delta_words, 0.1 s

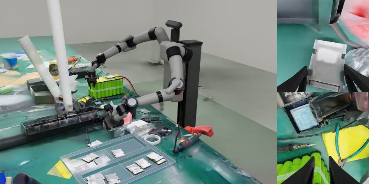R -353 698 2006, -3 100 1, -98 -3 -19, 22. L -159 769 1492, -25 79 56, 85 -9 51, 56. Camera 828, 0 34 94, 100 0 0

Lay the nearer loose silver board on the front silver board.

R right 0 tipaway 0 open 2 L right 51 up 22 away 16 tipnear 4 cw 7 tipright 7 close 16
